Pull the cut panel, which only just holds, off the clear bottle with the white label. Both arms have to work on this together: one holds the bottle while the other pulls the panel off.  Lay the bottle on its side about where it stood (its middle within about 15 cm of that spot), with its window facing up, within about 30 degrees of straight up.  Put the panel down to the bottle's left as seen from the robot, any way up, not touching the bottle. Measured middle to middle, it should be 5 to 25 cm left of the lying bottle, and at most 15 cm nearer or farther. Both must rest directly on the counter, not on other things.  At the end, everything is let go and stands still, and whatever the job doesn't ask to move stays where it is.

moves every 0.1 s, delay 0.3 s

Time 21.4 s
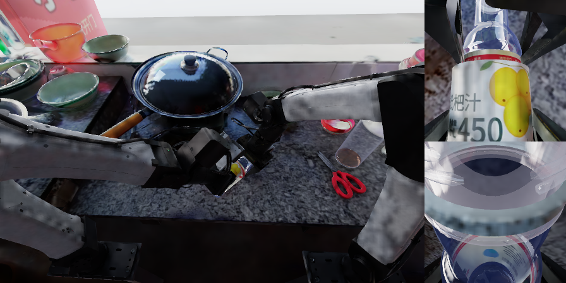C549 R519630332459590489565521427064 L506619324549576543564502423060

R500502500 L494487496
R500502500 L497487498
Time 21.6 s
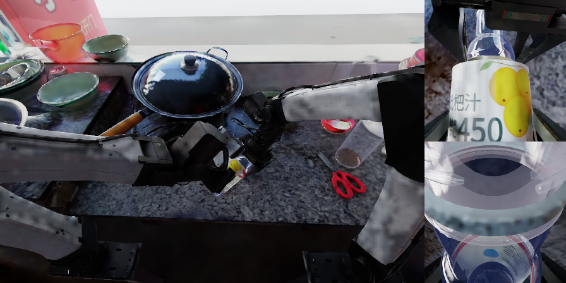C549 R519630332459591490565521427064 L505614322550575543563502422060

R500502500 L500487500
L501486501501498498500
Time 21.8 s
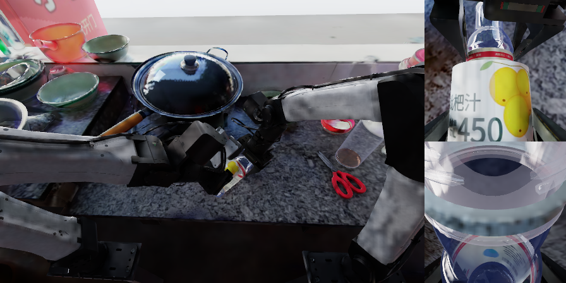C549 R519630332460591490565521427064 L503614321549576542563503422060

L502485501502498497500
L502485501502498497500
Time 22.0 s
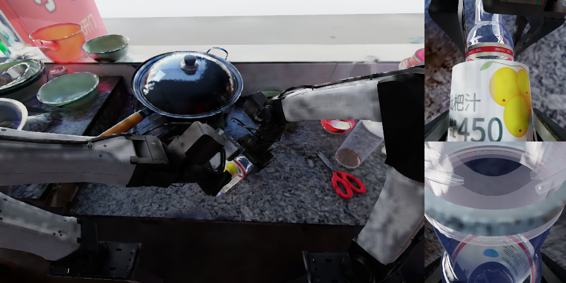C549 R519630332460591490565521427064 L503614320548577541562503422060

L502484502502498497500
R499502500 L502484502502498497500
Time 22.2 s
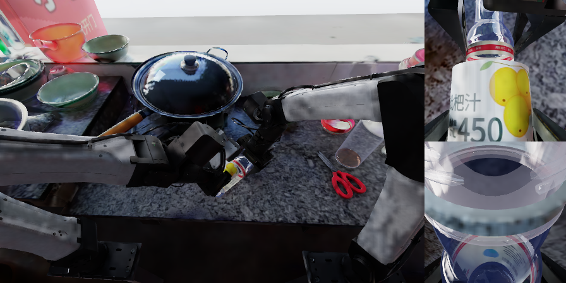C549 R519630333460591490565521427064 L502614320547578541563503422060

R499502500 L502484502502498497500
L503484502502498497500
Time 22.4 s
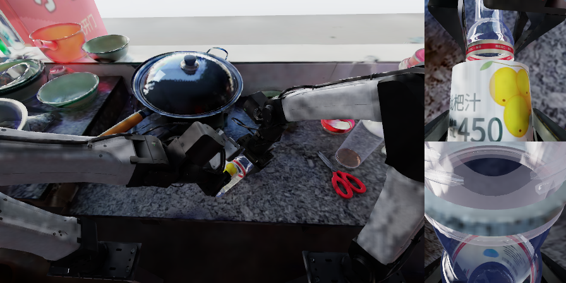C549 R519630333460591490565521427064 L502614320547578541563503422060

R499502499 L503484502502498497500
L503485502502498497500
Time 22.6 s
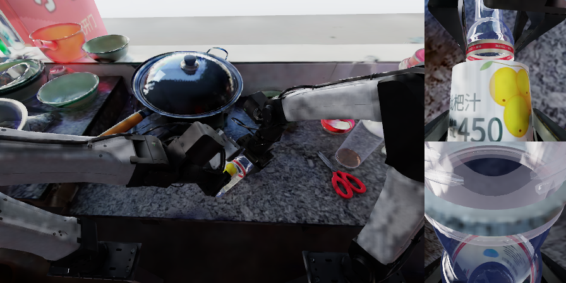C549 R519630333460591490565521427064 L502614320547578541563503422060

L502489501501498498500
L501490500
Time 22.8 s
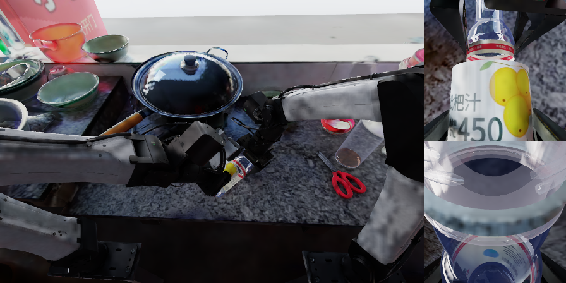C549 R519631333460591490566521427064 L502614320547578541563503422060

L502490501501499498500
L502490501502499498500
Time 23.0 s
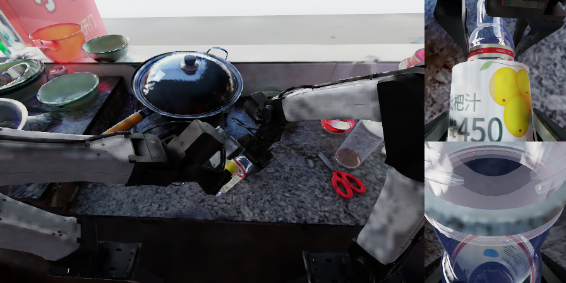C549 R519631333460591490566521427064 L502613320548577542563503422060

L502489501502499497500
L502489501502499497500
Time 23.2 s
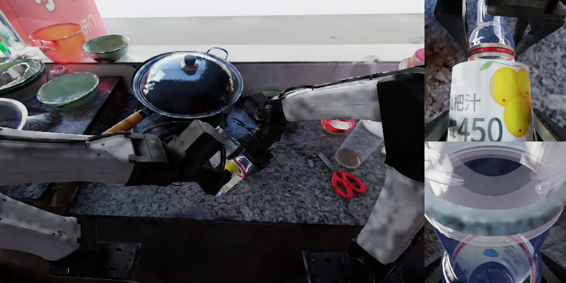C549 R519631333460591490566521427064 L502613320547578542563503423060

L502489501502499498500
L502490501
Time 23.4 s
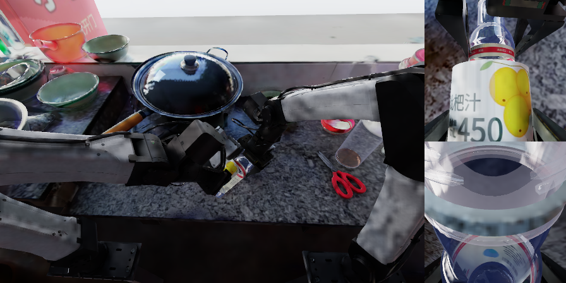C549 R519631332460591489566520427064 L502613320547578542563503423060

L502491501
L502491501
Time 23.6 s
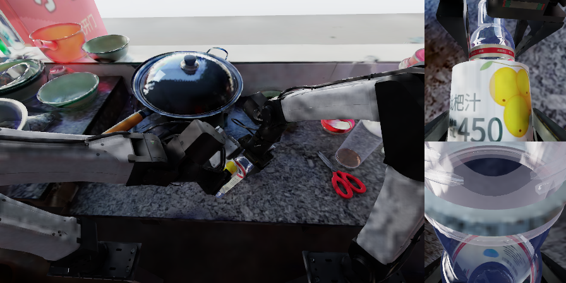C549 R519631332460591489566520427064 L502613320548577542563503423060

L502491501
L497491502
L492491503501499498500
R500501501 L479492505500498498500
R500502501499500500500 L466497506
R500503501498500500500 L455507507497499501500
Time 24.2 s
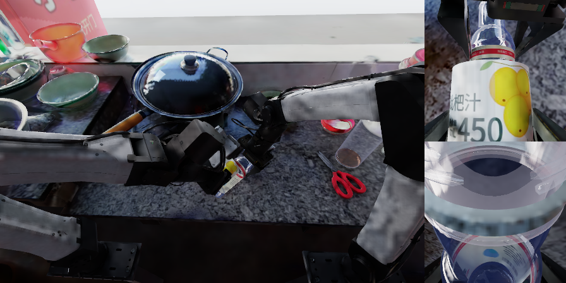C549 R519631332460591489566520427064 L502612320548577542563503423060

R500503500 L453514504496500502500
R500502500498500500500 L459517502495502503500
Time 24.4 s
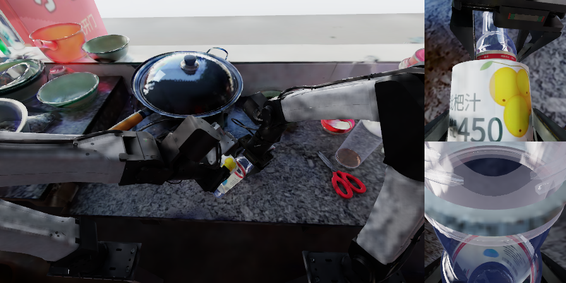C549 R519631332460591489566520427064 L500609322549575544565502424060

R501502499 L464524499495503502500
R501502499497500500500 L467529499496504502500
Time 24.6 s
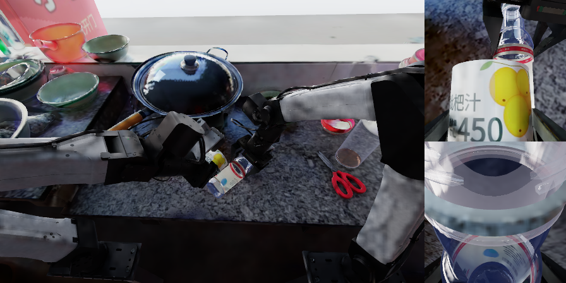C549 R519632333460591488566520427064 L494609323549574545567502426060

R502502499 L475528497497505501500
R502502499 L483530498498505500500
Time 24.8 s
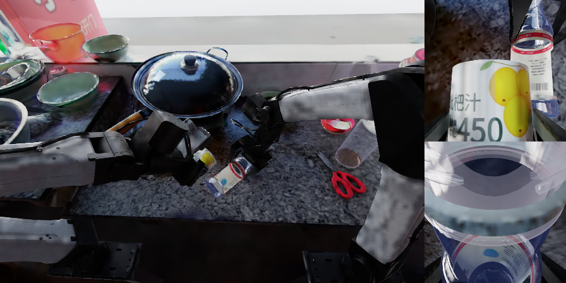C549 R519632333459591487566519427064 L485611326546576546569501428060

R503502498498500499500 L490531499499505498500
R503501498 L494525500500504497500
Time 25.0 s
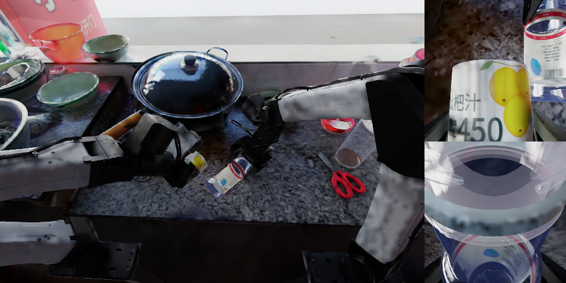C549 R518633333459590487566519427064 L479616326544578544570501428060

R503501498 L496528500500504498500
R503501498498500499500 L500529500501504497500
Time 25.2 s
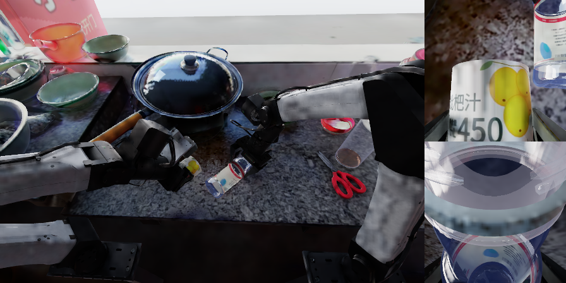C549 R518633333459590486565518427064 L475621326544579542569500428060

R503501499 L501531500501503497500
R503501498 L501529500500503497500
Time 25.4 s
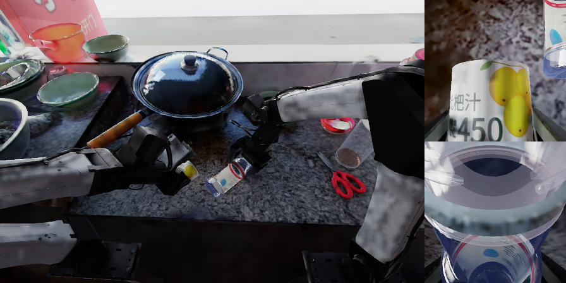C549 R518633333459590486565518427064 L473626326543580541569500428060

R503501498 L504519502502503496500
R503500498 L506513504503502496500
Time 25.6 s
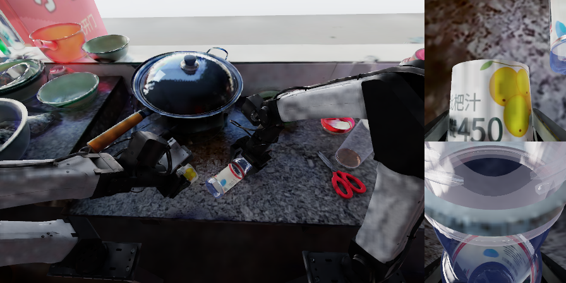C549 R518633333459590486565518427064 L472631325544580540568500427060

R503500498 L505509502503502496500
R503500498 L504507501502502497500
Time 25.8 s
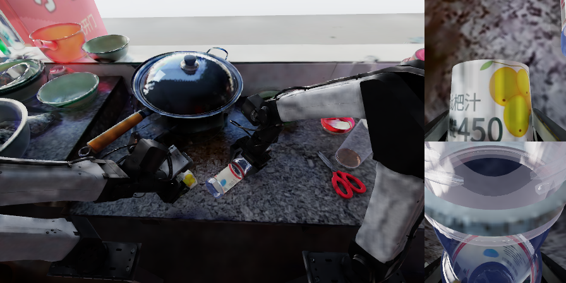C549 R518633333460590485565517426064 L471636325543581539568499427060

R503500498 L504502500501502498500
R503500498 L504499500501502498500
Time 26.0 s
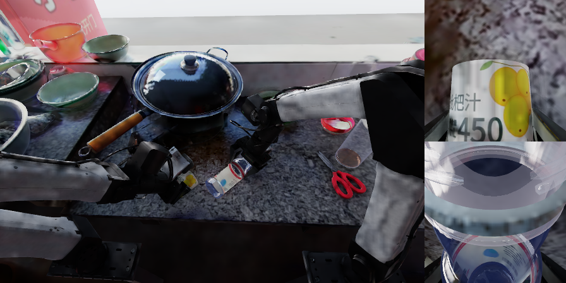C549 R518633333460590485565517426064 L472638326544580540568499427060

R502500499498500500530 L503499499500502499525
R501500499499500500530 L502500499500502499525
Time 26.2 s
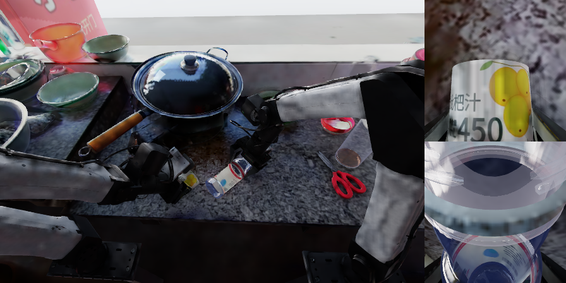C549 R518633333460590485565517426064 L472639326545579541568499427060

R501500499499500500519 L502500499500502499516
L503500499
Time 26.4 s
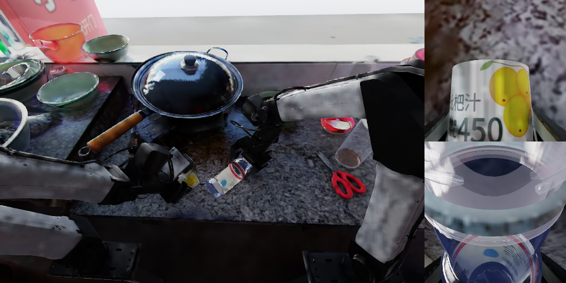C549 R519633333460590485565517426069 L473639326545579541568499427064

L503500499
L503500499
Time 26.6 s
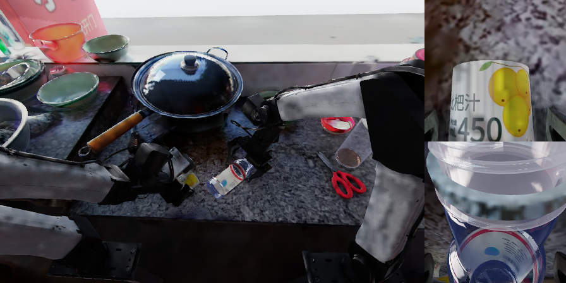C549 R519633333459590484565517426092 L473639326545579542568499427084

R502497500 L501496498
R503493501 L500492497
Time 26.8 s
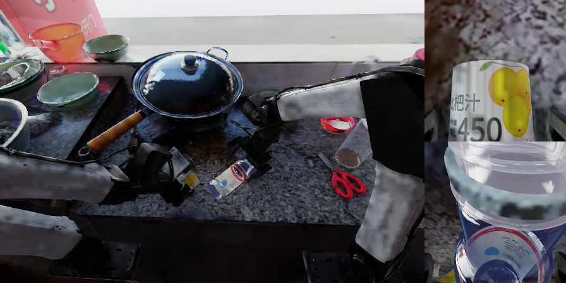C549 R519633333459590484565516426093 L473639326545579542568499427084

R506481502 L496483494
R508470503 L493475491
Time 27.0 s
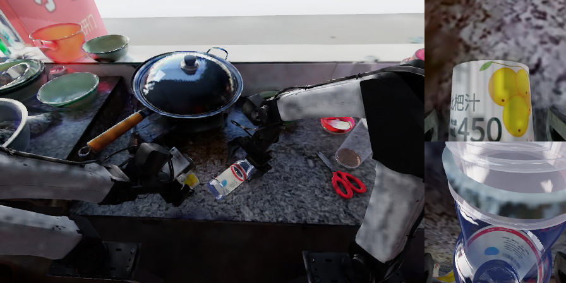C549 R519633332459590484565516426093 L473639326545579542568499427084

R511460503 L490469488
R512452502 L487469486
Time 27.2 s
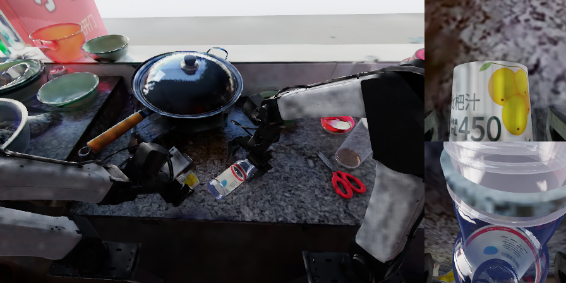C549 R519633333460590483565515426093 L473637326546578542568500426084

R511453500 L486477485496501502500
R511458497 L485485484494501503500
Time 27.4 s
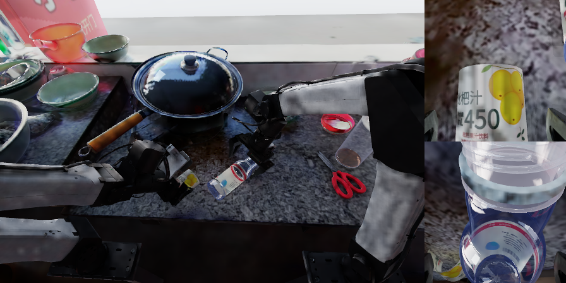C549 R521630334460590483565515425093 L472632326548576544567500426084

R509470494 L488494486494501504500
R507479493 L491497488494501504500
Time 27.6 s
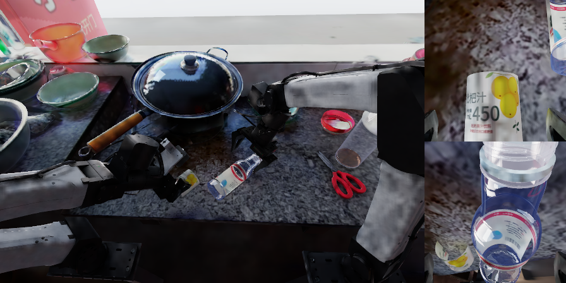C549 R522623336460590484565515425093 L471625325549574545567500426084

R505485494 L495499492496501502500
R502487495 L497499495497501501500
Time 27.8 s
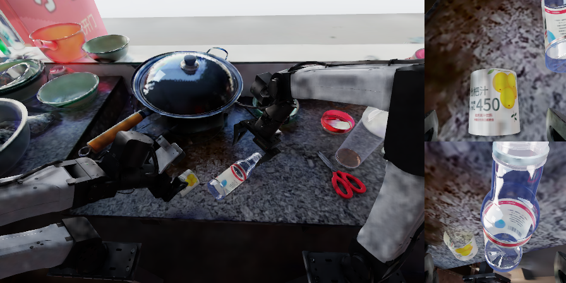C549 R523619336459590485565516425093 L470622324549575545568500426084

R501488497 L499498497
R500488499503499501500 L500498498
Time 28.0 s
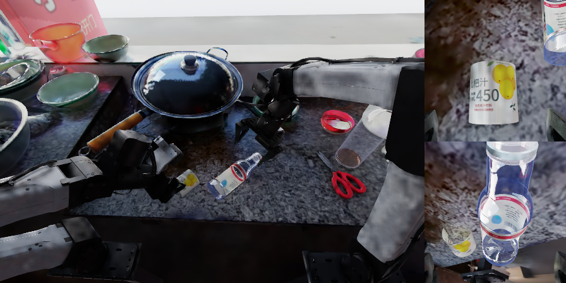C549 R524616336460590483565514425093 L468622322547577543568500426084

R500488499503499501500 L500497499
R500488500504500501500 L501496499
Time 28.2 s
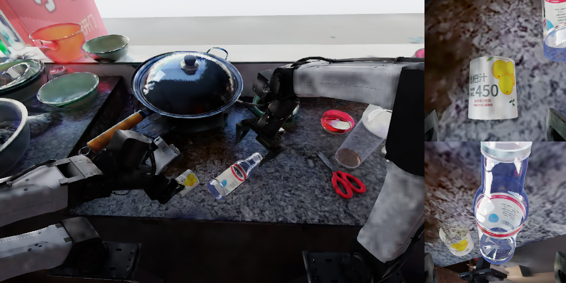C549 R525616335461590481565513425093 L467622321546578542568499426084

R500489500503500501500 L501496499
R500489500503500501500 L501496500
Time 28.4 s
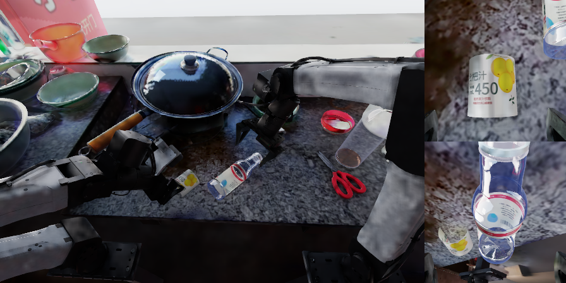C549 R525616335461590481565513425093 L467622321546578542568499426084

R500489500503500501500 L501496500
R500489500503500501500 L501496500
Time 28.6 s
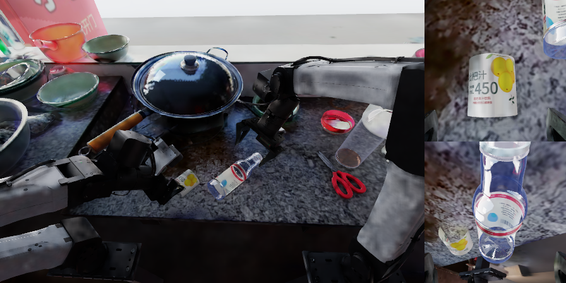C549 R525616335461590481566513426093 L467622321546578542568499426084

R500490500504500501500 L501496500
R500491500503500501500 L501496500
R500493500 L501496500
R500498500 L501496500
L501496500
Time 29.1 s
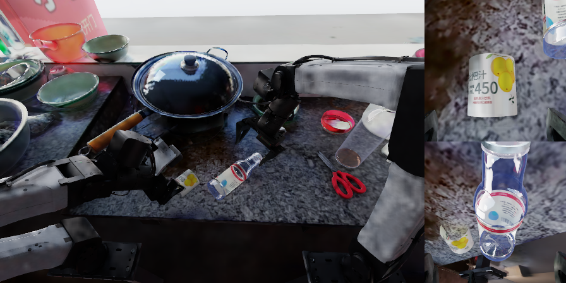C549 R525614335460590482565514426093 L467622321546578542568499426084

L501497500
hold
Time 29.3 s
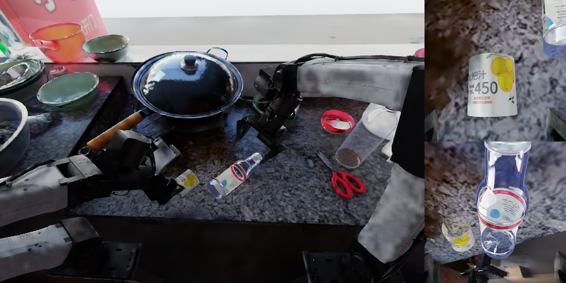C549 R525614335460590483565515426093 L467622321546578541568499426084

hold
hold
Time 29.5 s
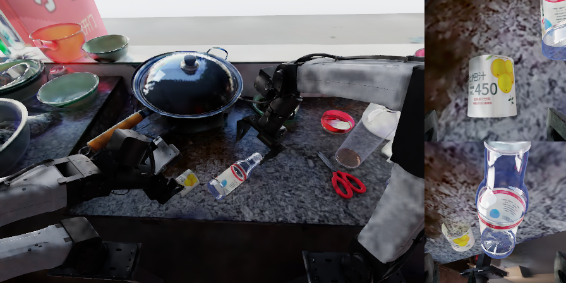C549 R525614335460590483565515426093 L467622321547578541567499426084

hold
hold
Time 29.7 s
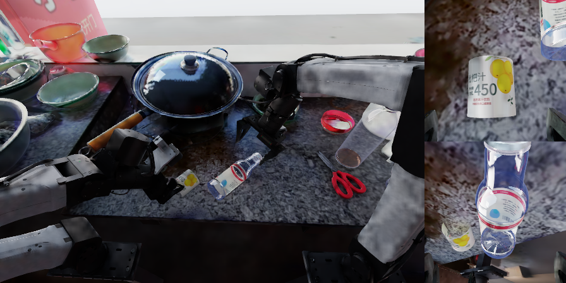C549 R525614335460590483565515426093 L467621321547578541567499426084

hold
hold
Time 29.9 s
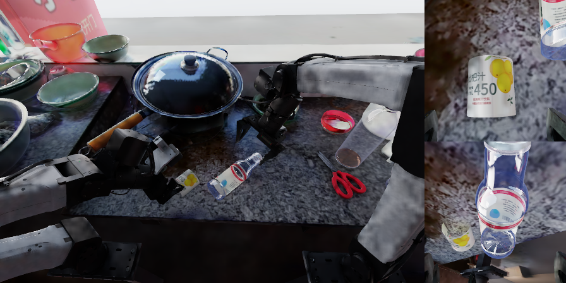C549 R525614335460590483565515426093 L467622321547578541567498426084

hold
hold
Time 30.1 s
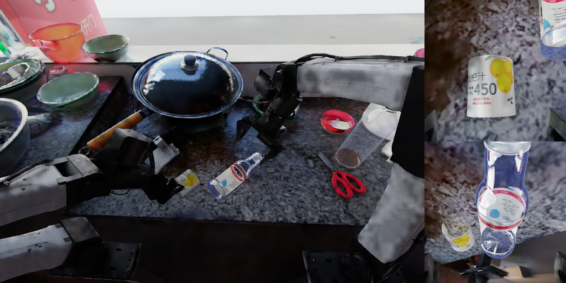C549 R525614335460590483565515426093 L467622321547578541567498426084

hold
hold
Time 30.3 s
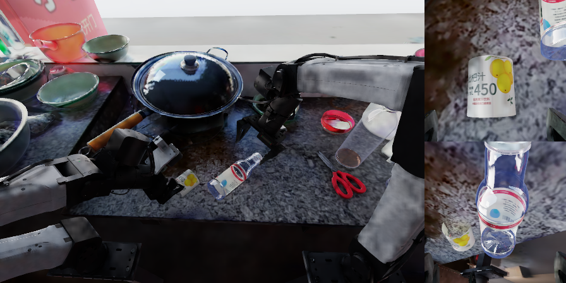C549 R525613335460590483565515426093 L467621321547578541567498426084

hold
hold
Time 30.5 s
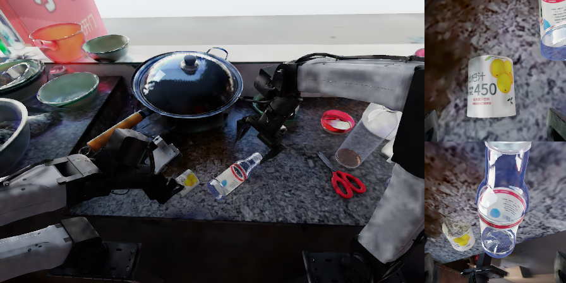C549 R525613335460590483565516426093 L467621321547578541567498426084

done
